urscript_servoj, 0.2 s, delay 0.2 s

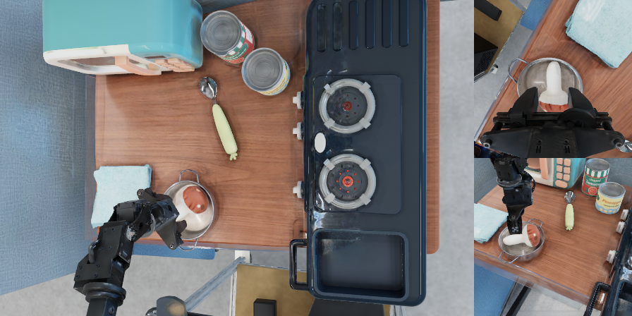R joints 12 -3 37 4 53 64, 245 63 74, 1 0 -100, 81 59 1, 36. Camera 360 -239 746, -3 28 -96, 4 -96 -28
servoj([0.2136, -0.0446, 0.6463, 0.0633, 0.9333, 1.1165])
rq_move(80)

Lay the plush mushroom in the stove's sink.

servoj([0.2274, 0.0061, 0.6845, 0.0671, 0.8463, 1.1090])
rq_move(83)
